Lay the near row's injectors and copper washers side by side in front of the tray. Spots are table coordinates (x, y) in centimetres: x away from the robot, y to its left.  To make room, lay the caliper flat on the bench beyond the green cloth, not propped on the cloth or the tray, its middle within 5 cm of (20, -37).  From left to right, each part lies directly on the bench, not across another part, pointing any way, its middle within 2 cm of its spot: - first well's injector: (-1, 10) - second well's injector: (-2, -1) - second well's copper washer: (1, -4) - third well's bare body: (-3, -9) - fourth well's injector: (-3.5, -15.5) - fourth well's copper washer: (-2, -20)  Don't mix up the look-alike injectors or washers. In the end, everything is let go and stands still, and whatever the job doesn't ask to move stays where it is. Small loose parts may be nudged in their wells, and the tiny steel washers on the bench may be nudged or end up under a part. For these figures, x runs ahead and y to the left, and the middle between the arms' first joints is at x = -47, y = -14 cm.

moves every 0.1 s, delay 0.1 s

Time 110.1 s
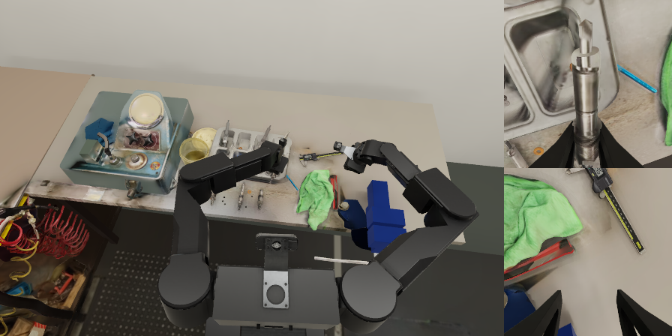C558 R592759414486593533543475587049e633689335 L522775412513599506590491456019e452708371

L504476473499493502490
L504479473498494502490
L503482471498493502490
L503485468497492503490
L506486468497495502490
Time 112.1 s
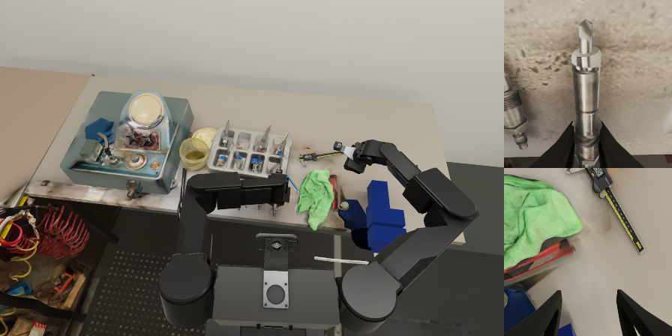C558 R592759414486593533543475587049e633689335 L521791384499600494599500486019e457719369

L502504504
L502504503
L501502502
hold
hold
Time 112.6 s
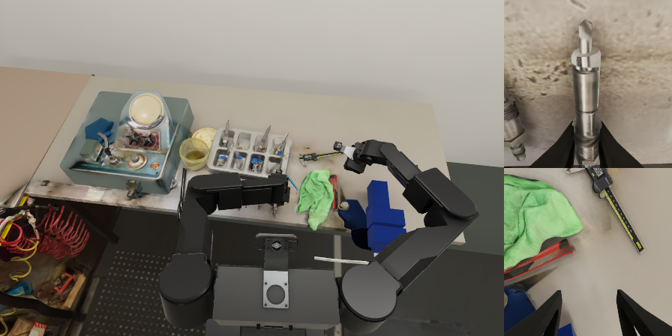C558 R592759414486593533543475587049e633689335 L521792385499600495599500486019e457720368

hold
L501500501500499499514
L501500500500499499513
L500500500500500500510
hold
hold
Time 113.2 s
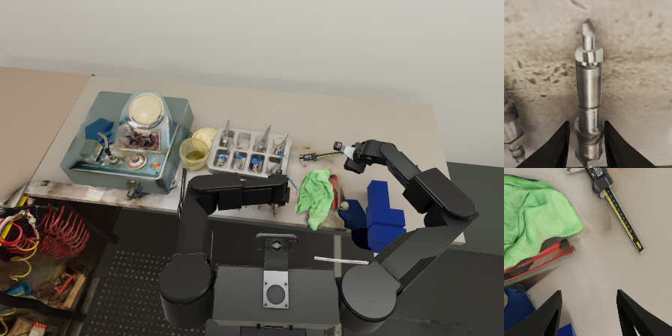C558 R592759414486593533543475587049e633689335 L521793385499600495599500486030e457721368

L501498500
L501498500
hold
L501498500
L501498500
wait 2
L501490504
L501482508
L502465516
L502449524
L503433538506500499500
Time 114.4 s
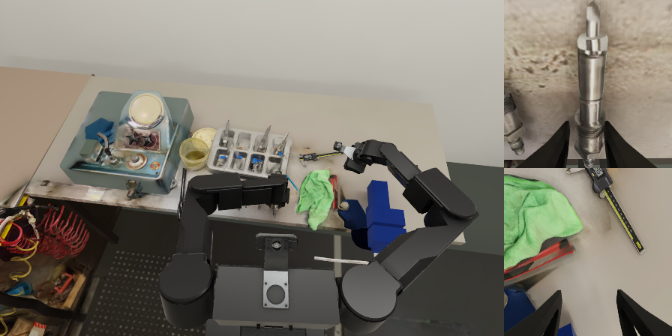C558 R592759414486593533543475587049e633689335 L521790383498599488599500487030e457718369

L504424547510501499500
L504445550509501499492
L504465553509501499492
L500477555508498500490
L497476558509498500487e514470505
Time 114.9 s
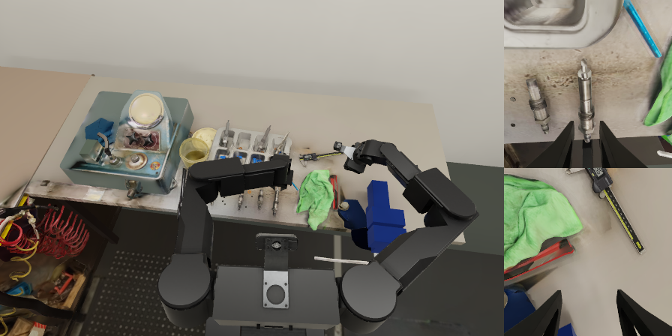C558 R592759414486593533543475587049e633689335 L524778398500600493598499482020e461706372

L497473560510498500489e516468505
L496471561510498501500
L497477557509498501494
L495482551509497501495
L495482545509497501500
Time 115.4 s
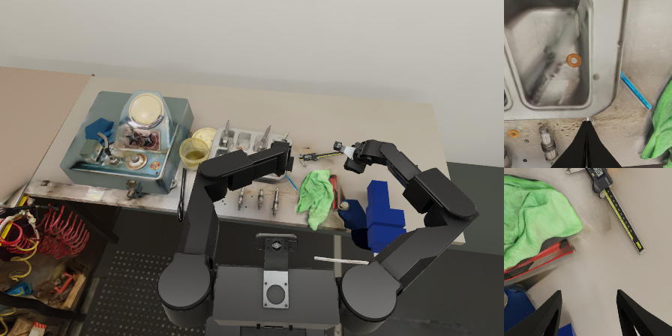C558 R592759414486593533543475587049e633689335 L526779416502600499598498480000e468704372

L494487532506497501500
L495492521505498501500
L496495515504499501500
L497496511503499501500
L498498509
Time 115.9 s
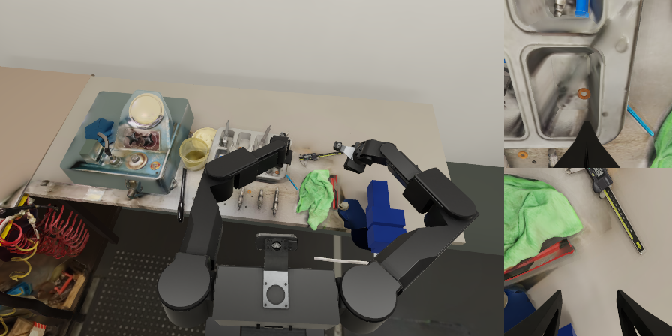C558 R592759414486593533543475587049e633689335 L525780423502600504598499482000e472704372

L498501506
L498503504
L497506502
L498508501
L498509500
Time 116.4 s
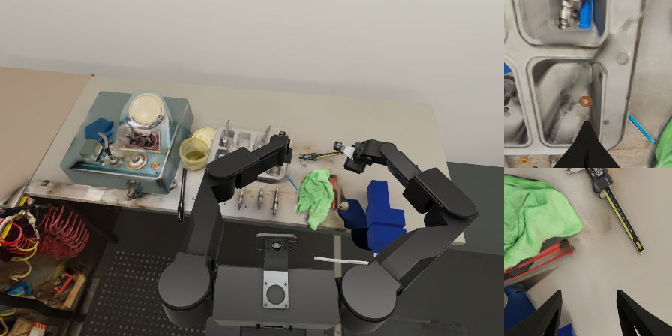C558 R592759414486593533543475587049e633689335 L525780425502600506598499482000e473704372

L498508498
L498506498
L498504499
L498504499
L498504499
L498504499
L498504499
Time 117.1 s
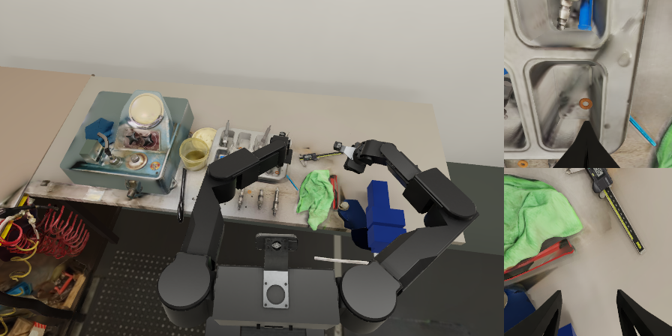C558 R592759414486593533543475587049e633689335 L525781424502600506598499482000e474705371

L499503499
hold
hold
hold
L499507499499500500500
L499513498
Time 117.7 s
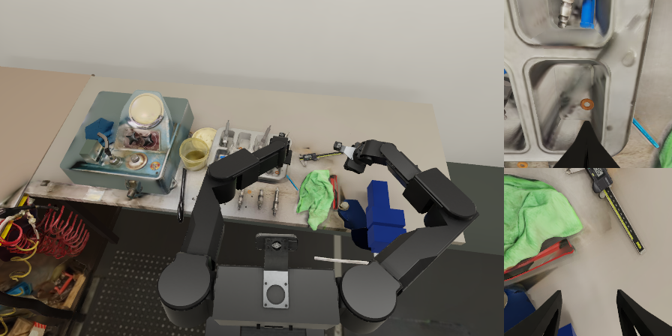C558 R592759414486593533543475587049e633689335 L525782424502600505598499482000e474706371

L499518498
L499517498
L500509499
L499506500
L500506501
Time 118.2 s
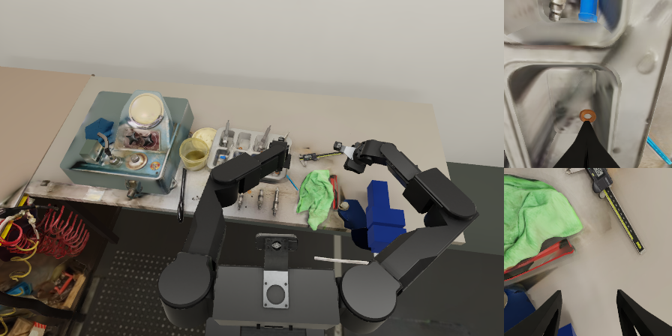C558 R592759414486593533543475587049e633689335 L524789424501600505598499482000e476710370

L500508500
L500509498
L500507499
L499507500
L499508499
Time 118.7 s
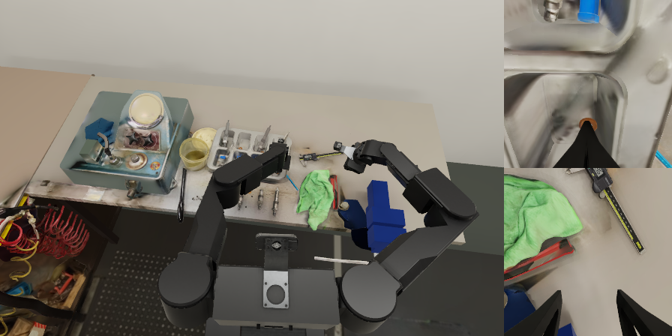C558 R592759414486593533543475587049e633689335 L524792424502600505598499482000e477711370

L499508497
L498508496
L498508496
L498508496
L499508496
L499508495
L498508495
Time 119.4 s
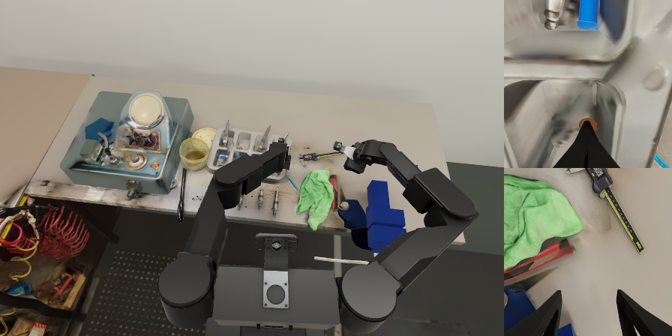C558 R592759414486593533543475587049e633689335 L525792425502600506598499482000e478711370

L499508495
L496508495
L492508496
L491508495
L487509496
L485509497
L482509497497499501500
L484503501498498501500
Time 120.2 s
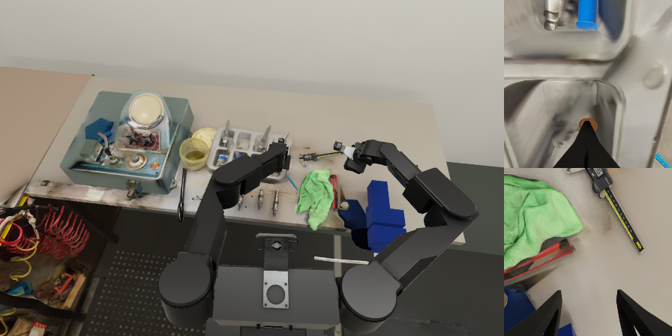C558 R592759414486593533543475587049e633689335 L524792425502600506598499481000e477711370

L486498505500498501500
L486491510501498501500
L486485514503498501500
L486480517504498500500
L487475520505498500500
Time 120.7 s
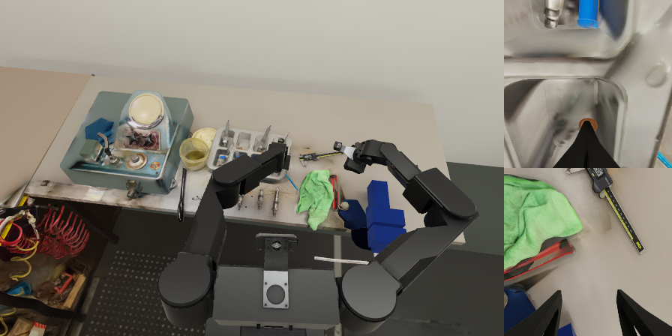C558 R592759414486593533543475587049e633689335 L524792425502600506598499480000e476711370

L487473522505498501500
L489473521505499501500
L491470522505499500500
L491468523506499500500
L491468523506498500500
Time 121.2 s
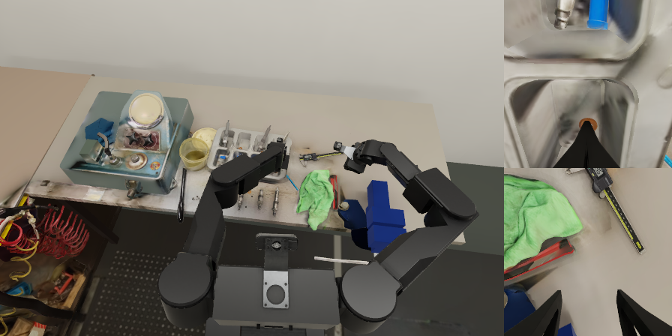C558 R592759414486593533543475587049e633689335 L523792425502600506598499481000e476711370

L492469523506499500500
L492469523506499500500
L492469523506499500500
L492469522506499500500
L492469522505499500500
L492469522505499500500
L492469523506498500500
L490475519505498500500
L489481515503499500500
L487484513
L485487512502498500500
L485486512
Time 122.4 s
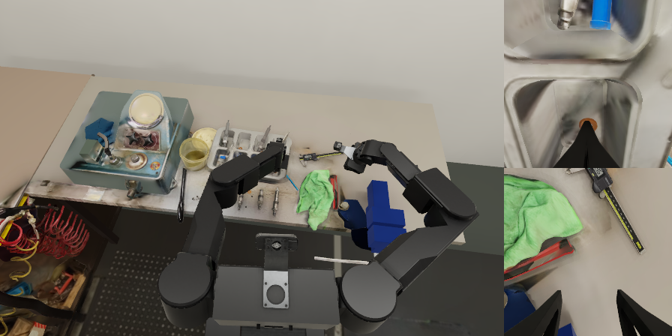C558 R592759414486593533543475587049e633689335 L522792425502600506598499480000e475711370

L487484514503498501500
L488476519504498501500
L488468524506498501500
L489462527507498501500
L490456531508499500500
L492452533509499500500
L494449534510499500500
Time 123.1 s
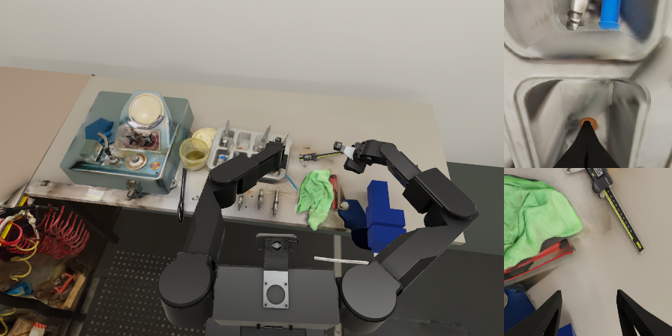C558 R592759414486593533543475587049e633689335 L521791426502600506598499481000e474711370

L497453531509499500500
L497458527508499500500
L497461525507499500500
L497461524507499500500
L497461525507499500500
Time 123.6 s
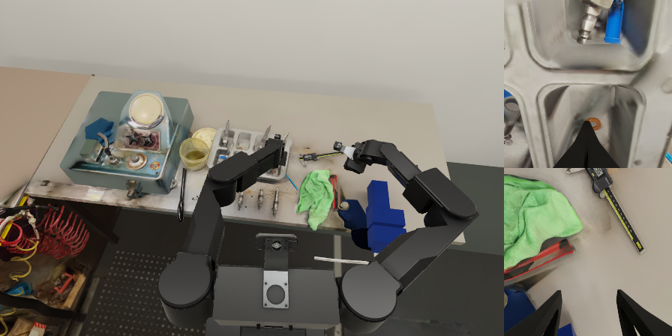C558 R592759414486593533543475587049e633689335 L520789428501600508598500482000e474709371

L497461524507500500500
L497461525507500500500
L497461524507500500500
L497461524507499500500
L497461524507500500500
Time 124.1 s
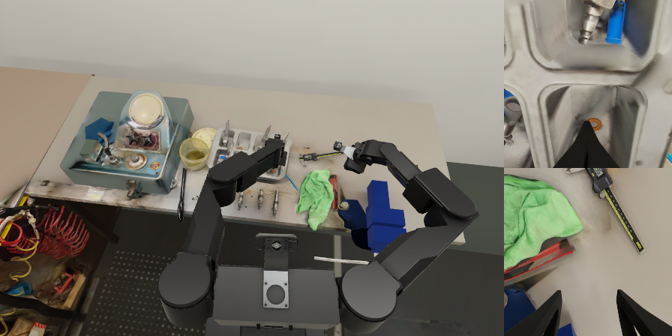C558 R592759414486593533543475587049e633689335 L520789428501600508598500482000e474709371

L499461524507500499500
L498461524507500500500
L499461524507500500500
L499461524507500500500
L497461525507499500500
L497461525507499500500
L497461525507500500500
L498461524507500499500
L498461524507499500500
L499461524507500500500
L499461524507500499500
L498461524507499500500
L498461524507500500500
L498461524507500499500
L498461524507500500500
L503474519505500500510
L506484515503500500510
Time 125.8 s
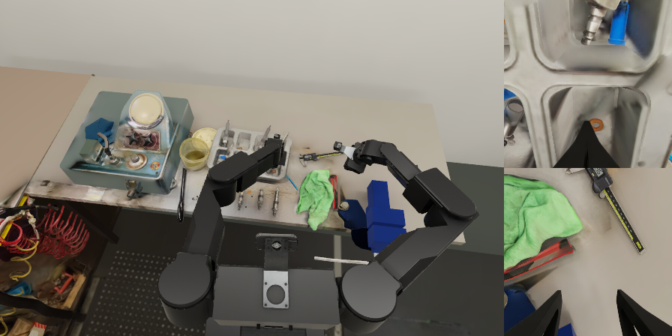C558 R592759414486593533543475587049e633689335 L520789428501600508598500482001e474709371

L505485513502499500509
L504493506501499499516
L500497503500499499515
L499498501500499500508
L500502498499499500512
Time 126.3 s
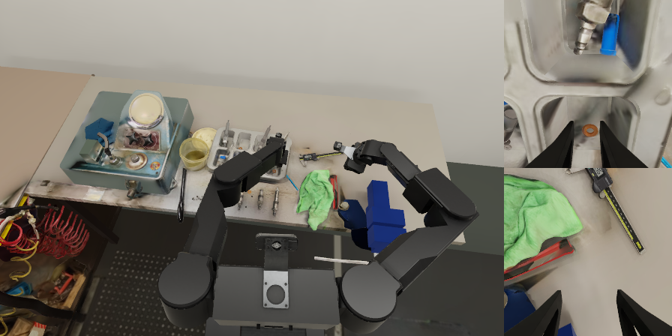C558 R592759414486593533543475587049e633689335 L521789430501600508598501482023e478709370

L502505495498500499511
L502508494498500499506
L501509493
L501506495
L502504495498500499500
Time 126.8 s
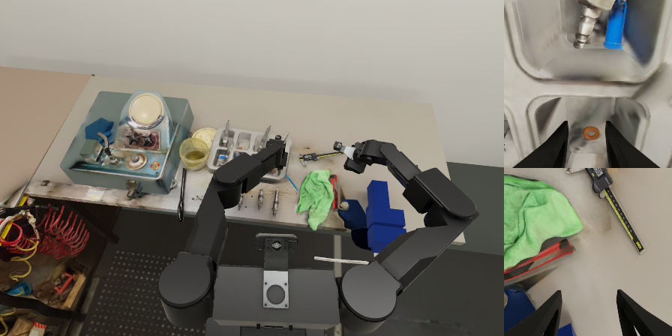C558 R592759414486593533543475587049e633689335 L521792428500600507598501483033e478710370

L501505495
L502505495
L502506493497500499500
L502508492497500499500
L501508493
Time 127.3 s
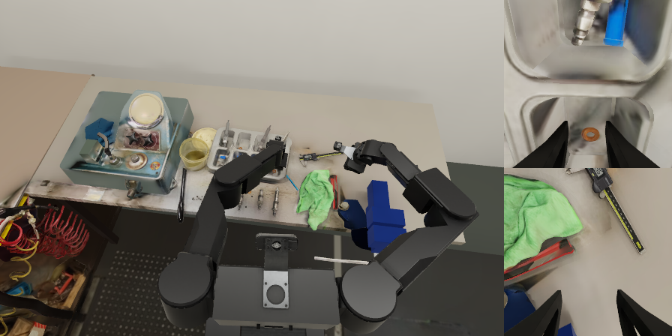C558 R592759414486593533543475587049e633689335 L521792428501600506598501483033e478711370

L501508493
L501508493
L501508493
L501508493
L501508493
L501508493
L501508493
L501508493
L501507491
L502507489
L501507488
L503507487497502498500
L503507488497502498500
L502507489497501499500
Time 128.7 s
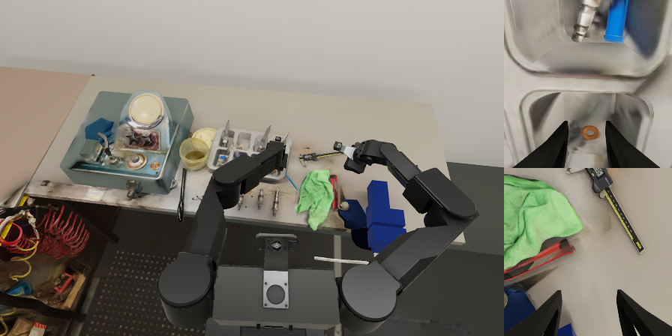C558 R592759414486593533543475587049e633689335 L521792427500600508599501483033e477711370

L503507489496501499500
L503507489496501499500
L502507490497501499500
L501507490497501499500
L502507490497501499500
L503507490496501499500
L503507490496501499500
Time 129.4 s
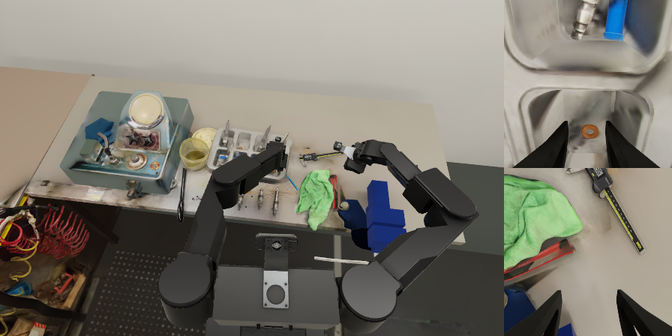C558 R592759414486593533543475587049e633689335 L521792427500600508599501483033e477711370

L501507490497500499494
L500507490497500499494
L502507490497501499489
L500507492497501499489
L499507493497500499489
L498507493497499499491
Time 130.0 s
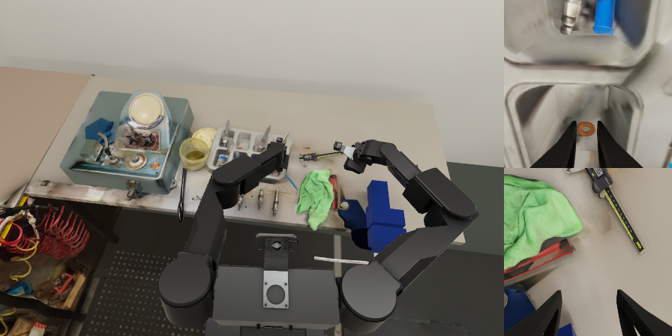C558 R592759414486593533543475587049e633689335 L522792426501600507598500482017e477711370

L498507494497499499492
L498507493497499499492
L498506493497500499495
L499506493497500499504
L497499498
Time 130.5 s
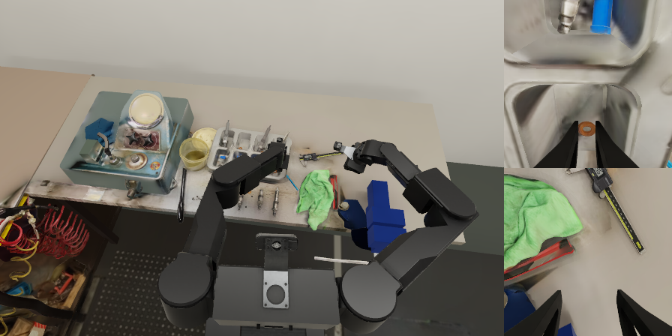C558 R592759414486593533543475587049e633689335 L523792426501600507598500481015e477711370

L497491503
L498481509
L497472518
L497461521
L497452522503497500500
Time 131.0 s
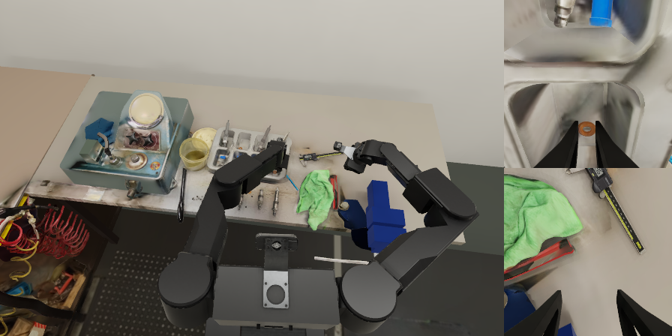C558 R592759414486593533543475587049e633689335 L522792424501600499598499481015e478710370

L498441523505499499500
L501430525508500499500
L501430523508501498500
L503437519506502498500
L503450517506501498500
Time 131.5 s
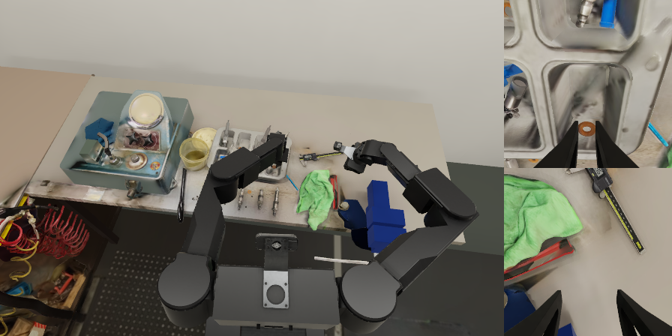C558 R592759414486593533543475587049e633689335 L521781425499600499599501483015e475705371

L503458518506501498500
L501462517506501498500
L500462519506500498500
L500462519506500498500
L500462519506499498500
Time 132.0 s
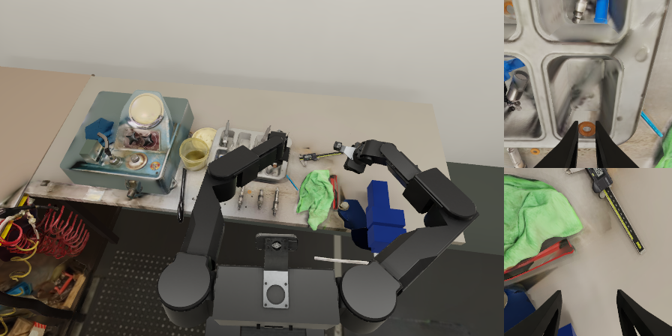C558 R592759414486593533543475587049e633689335 L522779425499600498598500482015e474703372

L500462519506500498500
L500462519506500498500
L499462519506500499500
L500462519506500499500
L500462519506500498500
L501462519506500498500
L500462519506500498500
L500462519506500498500
L500462519506500498500
L500462519506500499500
L500462519506500499500
L500468517505500499500
L500475513504500499500
L499476513504500499500
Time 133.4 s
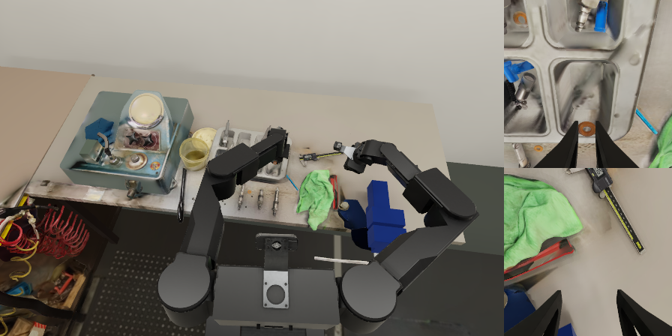C558 R592759414486593533543475587049e633689335 L522776426500600500598500482015e474701372

L499476512504500499500
L499476512504500499500
L499476512504500499500
L500476512504500499500
L501476512504500499500
L501476512504500499500
L504476500504500499500
L508477489504500499500
L514478478503503498500
L518478473502503498500
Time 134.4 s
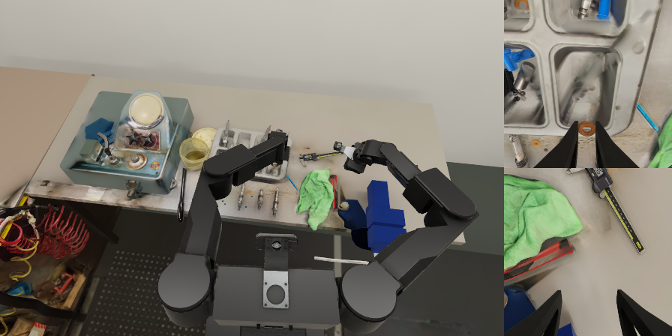C558 R592759414486593533543475587049e633689335 L522775421499600502599502485015e470701372

L520480469502504498500
L514482482502504498500
L512485481502503498500
L510487477
L515489467501502498500
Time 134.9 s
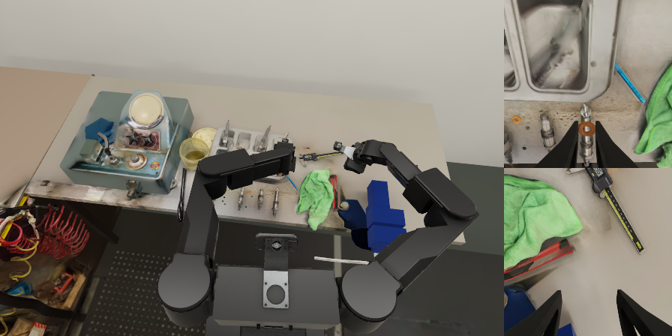C558 R592759414486593533543475587049e633689335 L526773409499600503599502485015e467701373

L515491474500503498500
L514499474499503498500
L512508471
L515515461498503498500
L512518466496503498500
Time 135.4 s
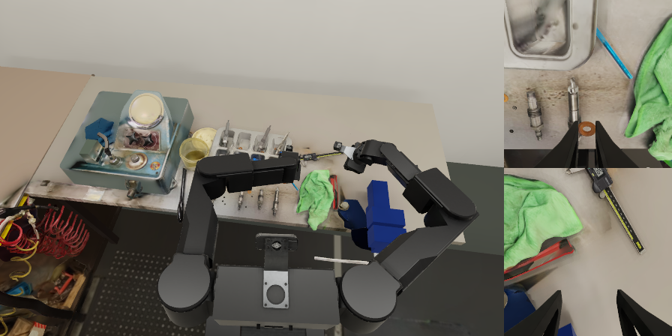C558 R592759414486593533543475587049e633689335 L530772398499600508599502485015e466703372

L510528476496503498500
L507532489
L504537489497500499500
L503531490497499500500
L501525494
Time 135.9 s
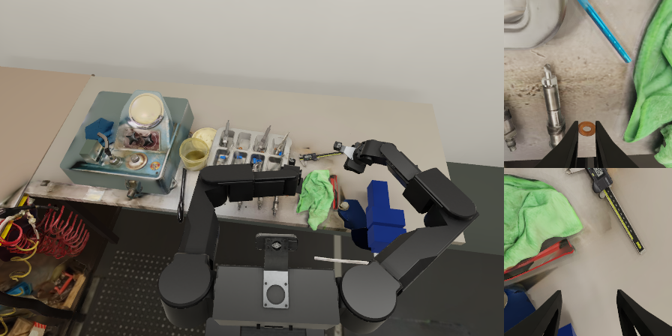C558 R592759414486593533543475587049e633689335 L533783392501600505598500482015e467711371

L502521496
L501521494
L501519493
L502514494
L502513494
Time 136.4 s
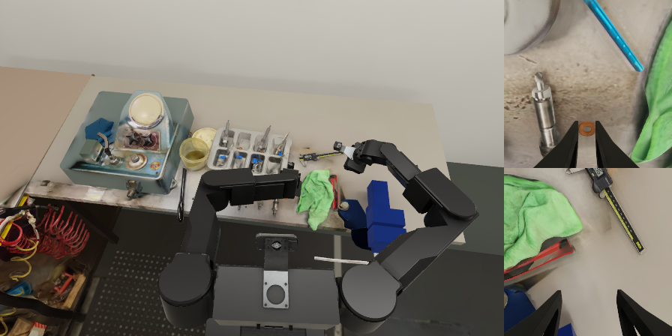C558 R592759414486593533543475587049e633689335 L532789392501600505599500483015e468716370

L503514493
L502514492
L502514493497500500500
L502515494
L501514494
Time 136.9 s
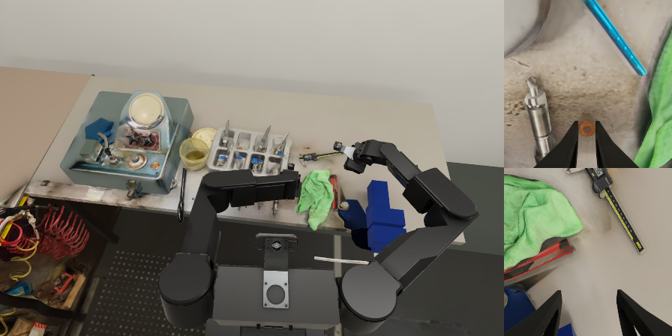C558 R592759414486593533543475587049e633689335 L533791392501600505598499483015e468717369

L501512492
L501509493
L502508493
L502508493
L502508494
L502508493
L502508493
L502508493
L502508493
L502508493
L501507494
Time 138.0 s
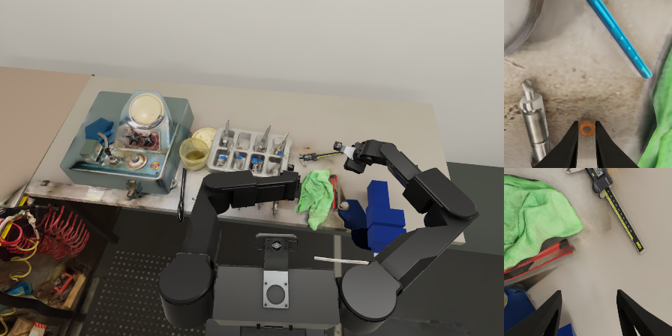C558 R592759414486593533543475587049e633689335 L533793392501600504598499483015e469718369

L500505496
L500505496
L499505496
L499505496498500500514
L499505496498500500512
L499505497499500500508
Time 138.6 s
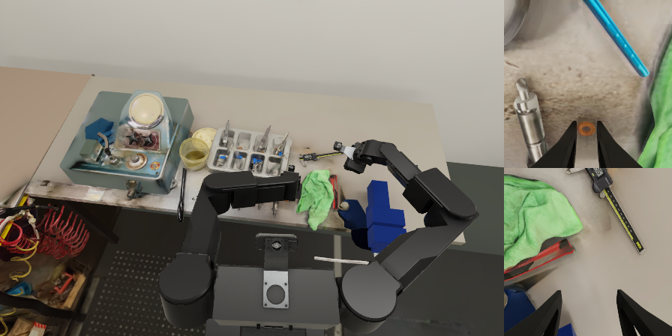C558 R592759414486593533543475587049e633689335 L534793391502600504598499482025e469719369

L497505498
L497505498
L497505498
L497498502
L497491506
L498476515
L499461525
L499442527503499500500
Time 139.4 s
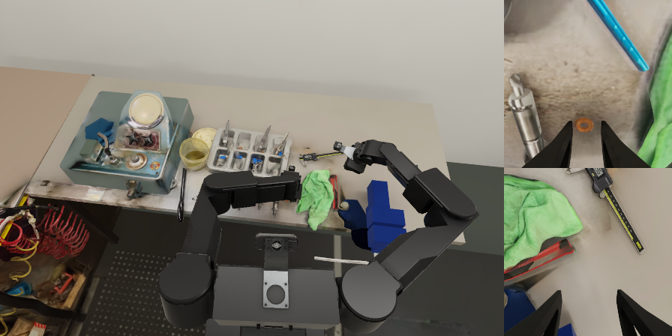C558 R592759414486593533543475587049e633689335 L533793389501600496598498482025e469717369

L500423532507499500500
L502435530509501499500
L493440520507502499500
L482439512504501499500
L469433520507501499500
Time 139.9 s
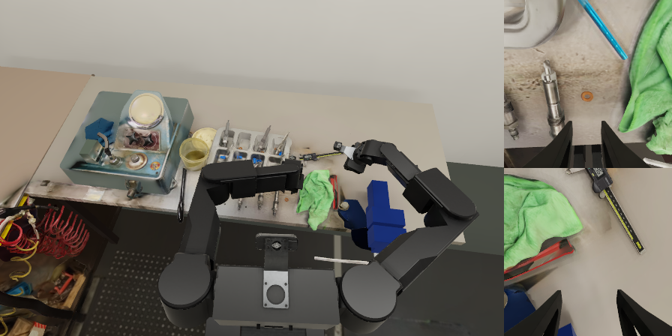C558 R592759414486593533543475587049e633689335 L531776392500600495598499482025e466706372

L462438523508500499500
L469452515506500499500
L479458512506501499500
L492462512506502499500
L498465513506502499500e496469501
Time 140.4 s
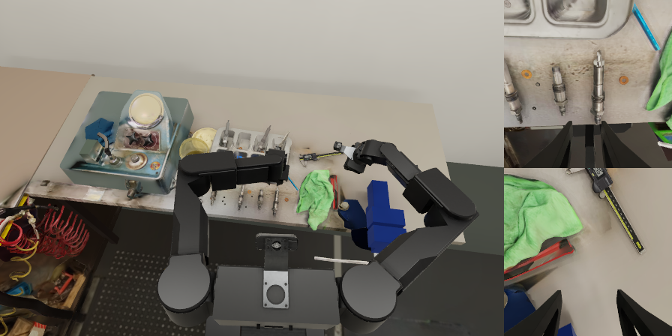C558 R592759414486593533543475587049e633689335 L518765395500600498599500483025e454698373

L500469513506501499500
L498469515507500500500
L498470514506500500500
L499471514506501500500
L499471514507501500500
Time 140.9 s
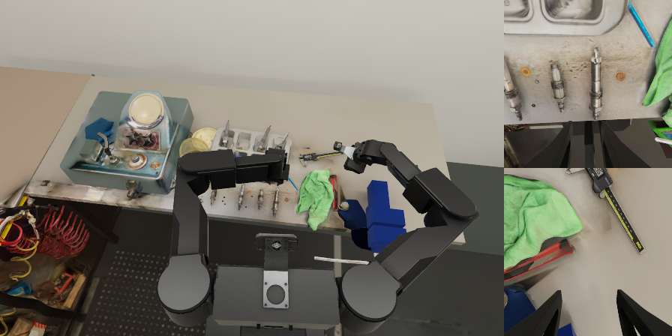C558 R592759414486593533543475587049e633689335 L519765394501600497599499483025e453696373

L498471514507501500500
L499471514506501500500
L498471514506501500500
L498471515507500500500
L498471515507500500500
L499471515506501500500
L499471514506501500500
L498471515507501500500
